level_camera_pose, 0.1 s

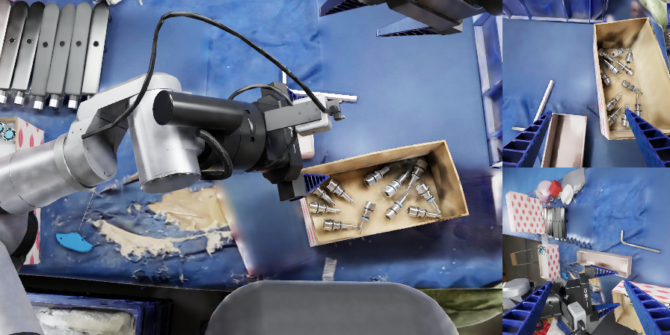R 100 558 283, -64 75 17, 76 64 4, 99. L 68 735 176, 71 69 12, 16 0 -99, 99. Camera 865, -4 98 19, 100 4 0
R525639321436575517576564504099 L517684294571569512516500401099

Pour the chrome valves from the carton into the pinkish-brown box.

R525639321436575517576565505100 L524684292576564514518500402100
